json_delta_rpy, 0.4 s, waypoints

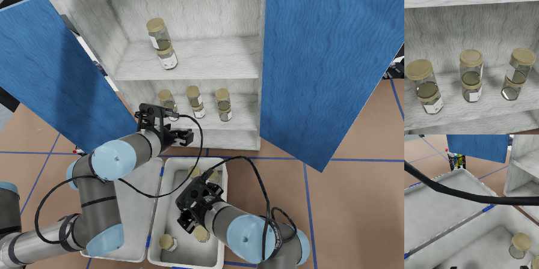R 341 -20 236, 41 59 -70, 82 -57 0, 72. L 542 25 311, 69 -17 -70, -25 -97 0, 72. Camera 149 -198 923, 51 20 -84, 10 -98 -18

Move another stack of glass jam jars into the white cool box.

{"right": {"position": {"x": 35.0, "y": -62.6, "z": 92.0}, "rotation": {"roll": -0.8, "pitch": 0.0, "yaw": -17.2}}, "left": {"position": {"x": 42.7, "y": 12.3, "z": 179.7}, "rotation": {"roll": -0.1, "pitch": 0.8, "yaw": 2.4}}}
